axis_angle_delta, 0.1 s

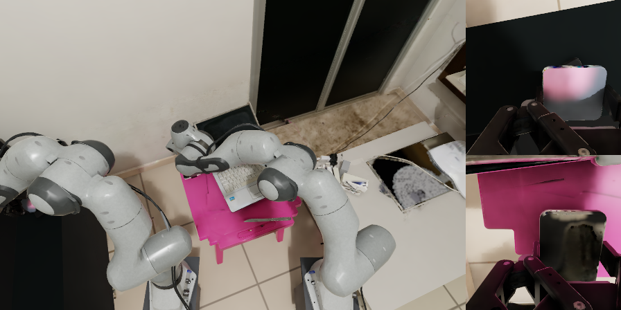R 466 270 197, -1 1 -100, -94 -34 1, 67. L 234 887 330, 0 0 -100, -98 -19 0, 65. Camera -190 40 1388, 53 3 -85, 1 -100 -2

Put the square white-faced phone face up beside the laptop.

right position: 0.2 0.1 -0.9; rotation: -0.32 -0.94 -0.14 0.5; gripper: 2.6
left position: 0.0 0.0 0.0; gripper: 2.4
